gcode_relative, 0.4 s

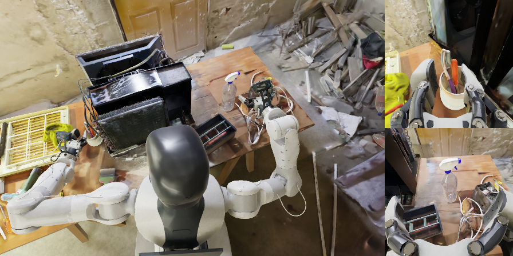R 458 -338 392, 93 28 -25, 29 -96 1, 126. L 422 525 151, 98 -20 -7, -20 -98 -2, 37. Camera -185 -46 1226, 49 -2 -87, -4 -100 -1

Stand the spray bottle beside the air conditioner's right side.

T1 G91 G1 X45.5 Y5.1 Z-84.6 A0.2 B-1.0 C4.4 S120.6
T2 G91 G1 X-26.2 Y23.6 Z83.8 A1.7 B8.5 C10.9 S72.0
